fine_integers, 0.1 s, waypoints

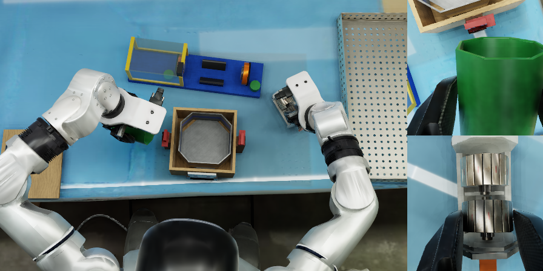R 378 -191 36, 32 21 -92, 53 -85 -1, 35. L 276 130 162, -6 -26 -96, -97 24 0, 52. Camera 81 -17 955, 24 2 -97, 10 -99 0
37763,-19106,3640,-28569,-8201,-5681,3546,27631,12958,16227,17952,-23007,2479,5200

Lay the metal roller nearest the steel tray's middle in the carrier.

37927,-18885,3665,-28540,-8121,-5721,0,27616,12954,16217,17953,-22937,2541,4152
